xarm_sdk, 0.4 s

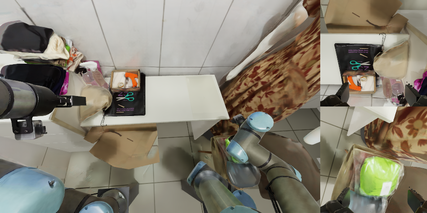R 291 -454 94, 3 -37 -93, 28 -89 36, 88. L 374 329 411, 46 0 -89, 0 100 0, 87. Camera 144 48 798, 46 -6 -89, -6 -100 3
right.set_servo_cartesian([290.6, -453.7, 94.5, 158.6, 4.2, 15.8])
right.set_gripper_position(850)
left.set_servo_cartesian([374.2, 328.9, 411.5, 179.8, 27.4, -179.9])
left.set_gripper_position(843)

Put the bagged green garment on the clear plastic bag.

right.set_servo_cartesian([303.3, -485.3, 44.3, 157.3, 3.4, 9.3])
left.set_gripper_position(850)
